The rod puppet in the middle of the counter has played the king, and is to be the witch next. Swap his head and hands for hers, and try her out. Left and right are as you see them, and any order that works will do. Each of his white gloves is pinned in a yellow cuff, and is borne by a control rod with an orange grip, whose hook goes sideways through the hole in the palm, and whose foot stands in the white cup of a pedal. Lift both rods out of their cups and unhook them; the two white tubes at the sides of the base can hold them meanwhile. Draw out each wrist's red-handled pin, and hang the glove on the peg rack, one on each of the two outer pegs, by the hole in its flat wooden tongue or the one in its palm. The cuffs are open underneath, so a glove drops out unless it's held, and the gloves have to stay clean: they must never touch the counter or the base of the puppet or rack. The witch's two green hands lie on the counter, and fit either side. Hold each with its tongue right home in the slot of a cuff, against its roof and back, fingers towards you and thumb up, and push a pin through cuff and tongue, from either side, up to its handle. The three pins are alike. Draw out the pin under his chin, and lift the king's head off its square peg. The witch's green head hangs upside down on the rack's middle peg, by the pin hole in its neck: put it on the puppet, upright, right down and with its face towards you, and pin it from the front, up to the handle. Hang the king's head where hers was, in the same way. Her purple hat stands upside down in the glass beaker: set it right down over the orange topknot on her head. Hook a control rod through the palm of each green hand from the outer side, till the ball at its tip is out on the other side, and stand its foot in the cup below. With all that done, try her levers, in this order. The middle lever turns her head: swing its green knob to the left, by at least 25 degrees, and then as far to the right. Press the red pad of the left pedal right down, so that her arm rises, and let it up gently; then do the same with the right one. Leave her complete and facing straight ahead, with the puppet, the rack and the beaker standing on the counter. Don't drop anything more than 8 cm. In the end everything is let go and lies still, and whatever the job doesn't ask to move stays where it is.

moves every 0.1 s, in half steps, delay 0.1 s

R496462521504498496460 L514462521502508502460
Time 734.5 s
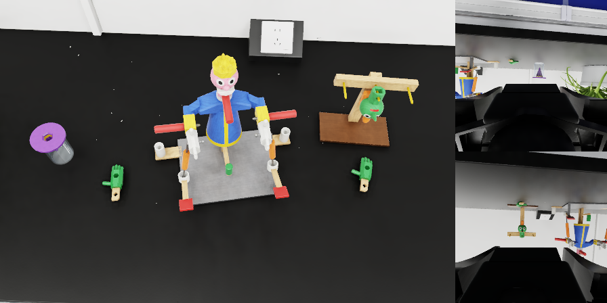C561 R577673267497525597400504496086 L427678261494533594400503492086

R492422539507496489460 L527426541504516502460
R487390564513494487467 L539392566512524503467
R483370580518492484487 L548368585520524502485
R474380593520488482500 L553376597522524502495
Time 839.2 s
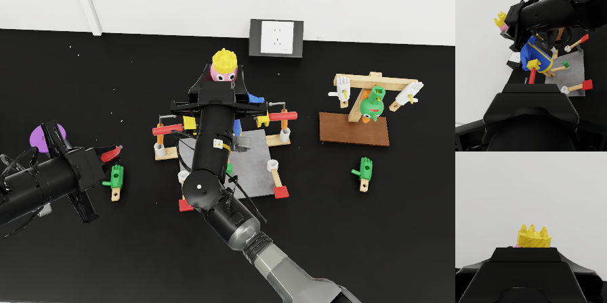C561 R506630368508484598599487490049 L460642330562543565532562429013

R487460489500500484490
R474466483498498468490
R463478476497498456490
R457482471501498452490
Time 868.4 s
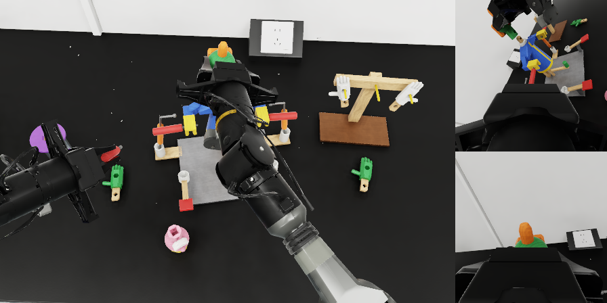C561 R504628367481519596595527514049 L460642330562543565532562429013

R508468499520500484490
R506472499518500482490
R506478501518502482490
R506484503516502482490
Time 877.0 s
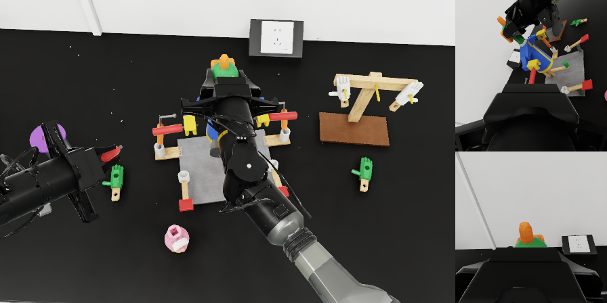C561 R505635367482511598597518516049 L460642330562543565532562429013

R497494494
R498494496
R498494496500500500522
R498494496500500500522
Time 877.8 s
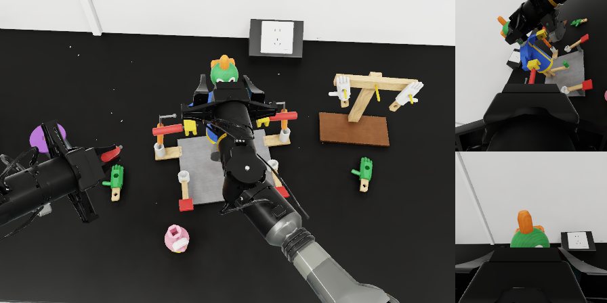C561 R505639368482514597598516516070 L460642330562543565532562429013

R498474496504500504500
R502476480
R502482462
R504486449
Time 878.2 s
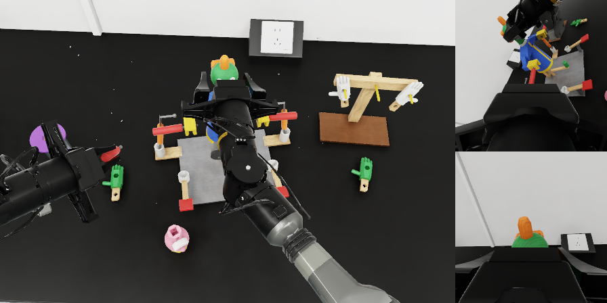C561 R506636366483513598597517515070 L460642330562543565532562429013

R504488447
R504490447
R506494447
R508508449493502511500
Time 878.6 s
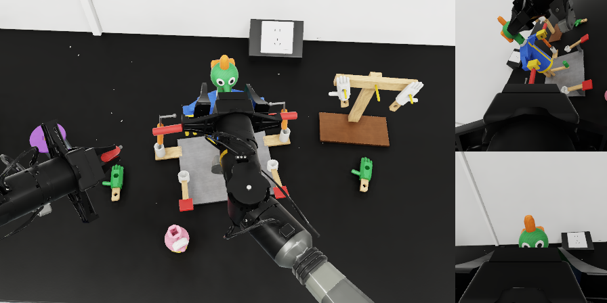C561 R505634357481512597597518517070 L460642330562543565532562429013

R511524451485504524500
R499544456475502531500
R487560459469500534500
R478570462468498536500
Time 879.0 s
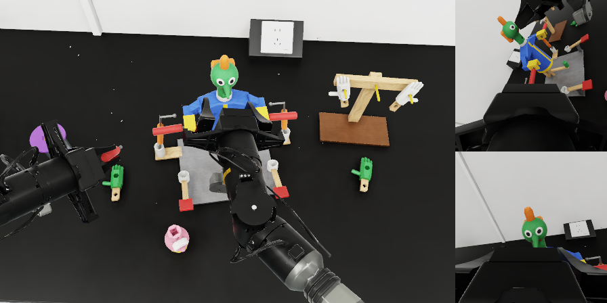C561 R506635350480517596594531514070 L460642330562543565532562429013

R470574461466494536500
R463574458466492538500
R457570456466490538500
R455568453466492538500
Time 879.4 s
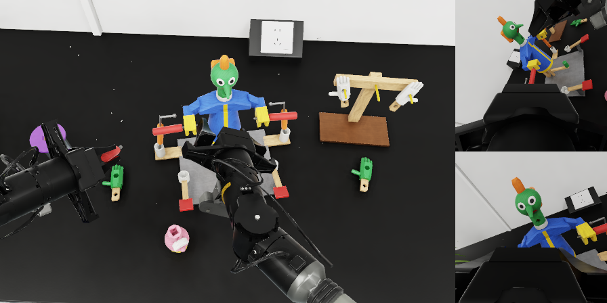C561 R503645343475529592586551507070 L460642330562543565532562429013

R455564453466492538500
R454562451464492540500
R454560449464492540500
R452556447464492542500
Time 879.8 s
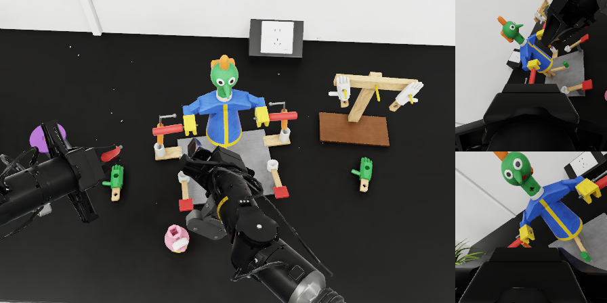C561 R498653336467538586574567498070 L460642330562543565532562429013

R450552447464494542500
R450548445465494544500
R452542447467496544500
R459532460476496535500
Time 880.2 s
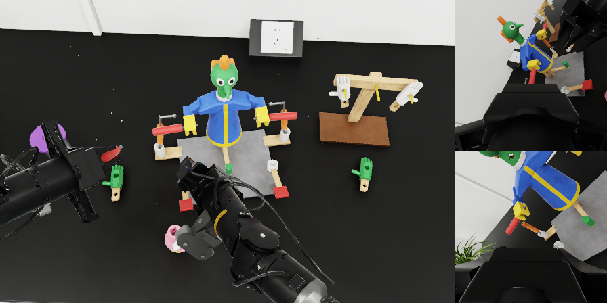C561 R493659329459545579560579486070 L460642330562543565532562429013

R462526464477496533500
R462524464477496531500
R462524464477496533500
R466520469481496526500
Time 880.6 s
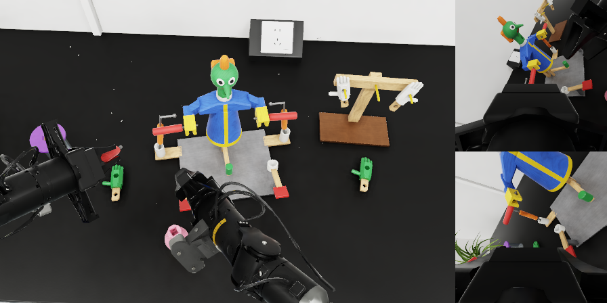C561 R490662324454547575549584477070 L460642330562543565532562429013

R469518473483496526500
R469514475485496524500
R469514475485496524500
R467514475485496526500
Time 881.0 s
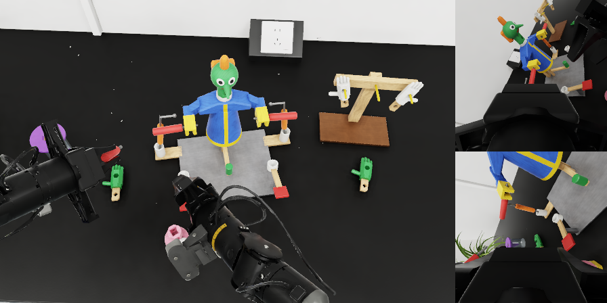C561 R489663321452549573541586470070 L460642330562543565532562429013

R467514473485496526500
R469512477487496524500
R472508481490496521500
R474506487494496517500
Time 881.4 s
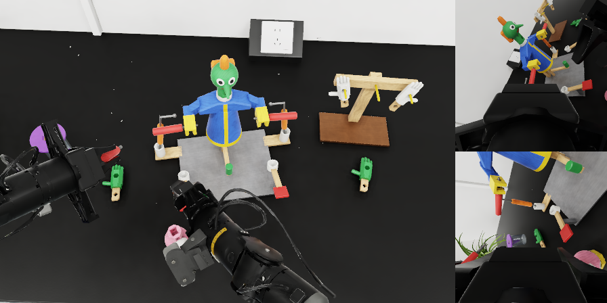C561 R488665319449550570536587465070 L460642330562543565532562429013

R477504488496496515500
R477504490495494513500
R477506490495494513500
R481504492497496510500
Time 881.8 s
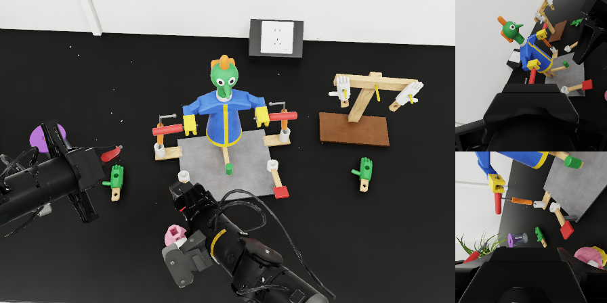C561 R487665318448549570533587464070 L460642330562543565532562429013

R485504496497498508500
R492506499
R496506500
R498504500
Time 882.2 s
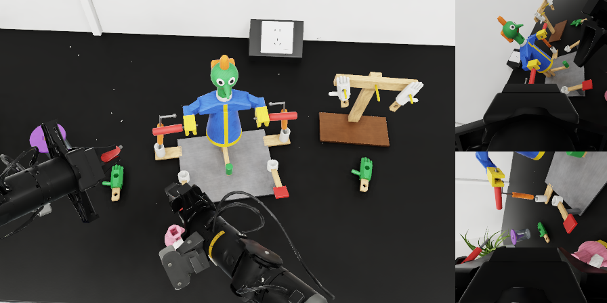C561 R484665317444547568530588464070 L460642330562543565532562429013

hold
hold
R493504489491502513500
R485508475481504524500
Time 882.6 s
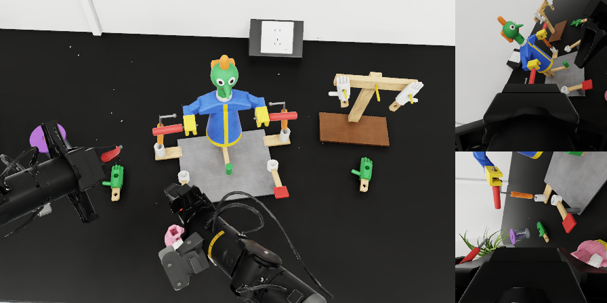C561 R484665317444547568530588463070 L460642330562543565532562429013

R480508466474508535500
R478502462470510540500
R478496464470510541500
R480488466472512541500
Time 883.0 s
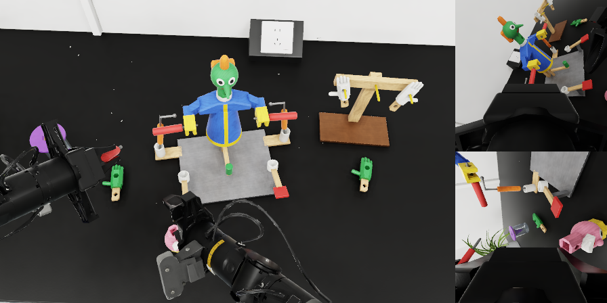C561 R482669312440548564514585449070 L460642330562543565532562429013

R484486468472512541500
R487486471472514541500
R489486475473516543500
R489486477473518543500
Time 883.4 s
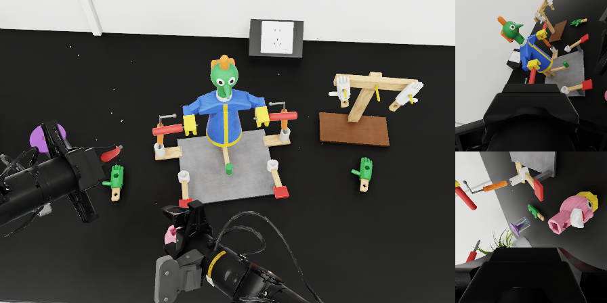C561 R479670306436546561491575435070 L460642330562543565532562429013

R492486481474518541500
R494486483476520541500
R498488486476520539500
R503488490476522539500
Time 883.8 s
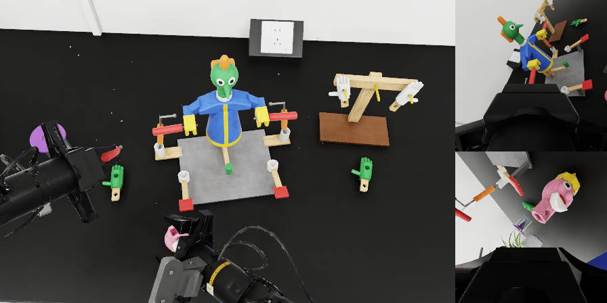C561 R479671303434543562472562427070 L460642330562543565532562429013

R505492493476524539500
R507494493476526539500
R512500497476528537500
R514504498476528535500
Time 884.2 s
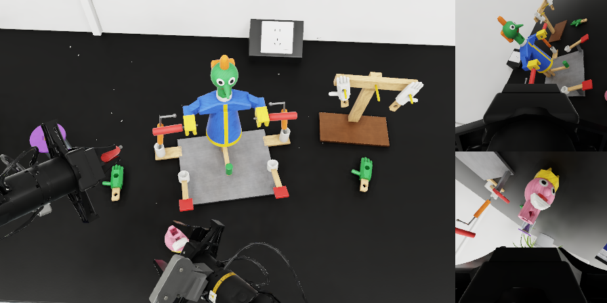C561 R480673301436542564452544424070 L460642330562543565532562429013

R518510502475528533500
R520516502475530531500
R521530504475532529500
R521540504477530525500
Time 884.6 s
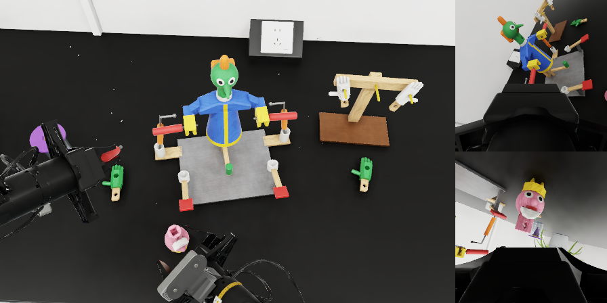C561 R483676300441542569434524429070 L460642330562543565532562429013

R515532506484522518500
R511532505487516511500
R507528505491512507500
R504528504490510505500
